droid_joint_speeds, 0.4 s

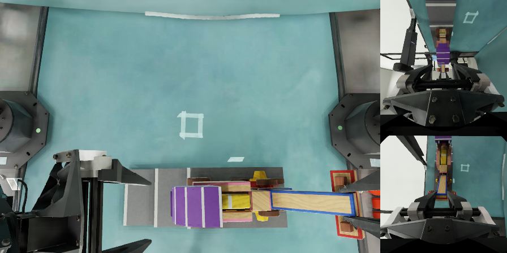R joints 50 -29 21 157 -76 -132, -162 -227 302, -4 52 -85, 100 5 -1, 31. L joints -35 -8 0 27 66 140, -171 67 330, 5 -65 -76, 100 4 3, 66. Camera -131 8 668, 21 -1 -98, 0 -100 1

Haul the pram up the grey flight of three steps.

[-0.01, 0.00, -0.01, 0.01, -0.02, -0.01, 0.35, -0.01, 0.01, -0.01, 0.02, 0.02, -0.01, 0.00]
